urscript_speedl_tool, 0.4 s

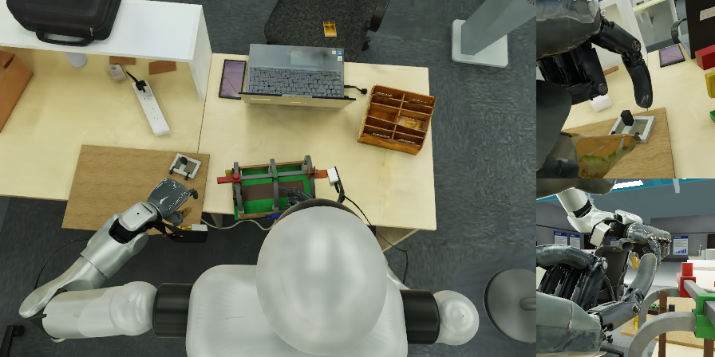R 55 1092 345, -73 -57 37, -46 82 35, 55, tips 24 100 131, 18 160 138, 2 107 74, -19 110 78, -39 109 74. L -218 1155 324, 20 97 14, -37 21 -90, 27, tips 55 -112 114, 58 -146 129, 28 -105 67, 7 -114 72, -12 -119 68. Camera 1323, 0 94 33, 100 0 0

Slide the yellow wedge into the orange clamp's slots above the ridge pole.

speedl(in_tool([0.000, 0.000, 0.000, 0.00, 0.00, 0.00]), a=5) # right
rq_move(89) # right
set_thumb([0.000, 0.000, 0.000]) # right
set_index([0.000, 0.000, 0.000]) # right
set_middle([0.000, 0.000, 0.000]) # right
set_ring([0.000, 0.000, 0.000]) # right
set_little([0.000, 0.000, 0.000]) # right
speedl(in_tool([-0.131, 0.160, 0.124, 0.10, 0.52, -0.74]), a=5) # left
rq_move(169) # left
set_thumb([0.000, 0.000, 0.000]) # left
set_index([0.000, 0.000, 0.000]) # left
set_middle([0.000, 0.000, 0.000]) # left
set_ring([0.000, 0.000, 0.000]) # left
set_little([0.000, 0.000, 0.000]) # left
